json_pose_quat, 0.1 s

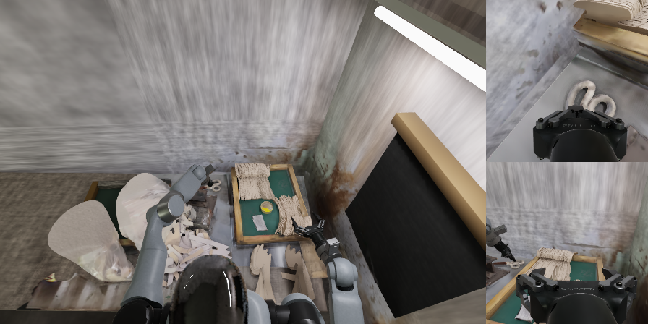R 425 -346 272, 93 25 -27, 26 -97 0, 102. L 791 114 13, 46 -17 -87, -74 -62 -27, 0. Camera -69 -49 1231, 65 -3 -76, -2 -100 2
{"right": {"position": [0.425, -0.346, 0.272], "rotation": [0.080, -0.789, -0.102, -0.600], "gripper": 0.102}, "left": {"position": [0.791, 0.114, 0.013], "rotation": [0.029, -0.865, 0.434, -0.249], "gripper": 0.000}}

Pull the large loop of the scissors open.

{"left": {"position": [0.780, 0.117, 0.009], "rotation": [0.049, -0.873, 0.434, -0.218]}}
